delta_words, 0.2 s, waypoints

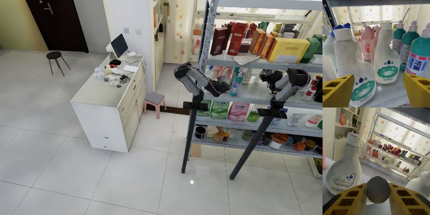R 915 855 1352, -6 4 100, 92 -38 7, 29. L 488 853 1200, 39 9 92, 92 2 -39, 72. Camera 1031, 0 69 72, 100 0 0

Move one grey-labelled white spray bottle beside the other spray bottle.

R right 14 up 2 away 23 tipaway 2 cw 2 tipright 12 close 10 L right 0 tipaway 0 open 1
